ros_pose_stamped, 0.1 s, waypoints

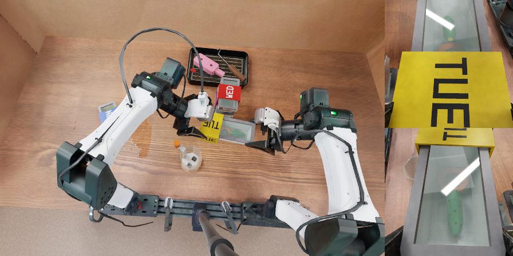R 218 -136 237, 12 78 -62, 99 -15 0, 71. L 243 5 229, -16 -77 -62, -98 20 0, 81. Camera -19 39 858, 37 1 -93, 6 -100 1
right_pose: {position: {x: 0.2183, y: -0.1362, z: 0.2373}, orientation: {x: -0.683, y: -0.586, z: -0.332, w: 0.283}}
right_gripper: {position: 0.0705}
left_pose: {position: {x: 0.2434, y: 0.0046, z: 0.2291}, orientation: {x: 0.570, y: -0.697, z: 0.274, w: 0.338}}
left_gripper: {position: 0.0808}

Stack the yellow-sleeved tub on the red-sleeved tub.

right_pose: {position: {x: 0.2185, y: -0.1373, z: 0.2354}, orientation: {x: -0.682, y: -0.587, z: -0.333, w: 0.284}}
right_gripper: {position: 0.0302}
left_pose: {position: {x: 0.2410, y: -0.0076, z: 0.2299}, orientation: {x: 0.571, y: -0.696, z: 0.274, w: 0.337}}
left_gripper: {position: 0.0398}
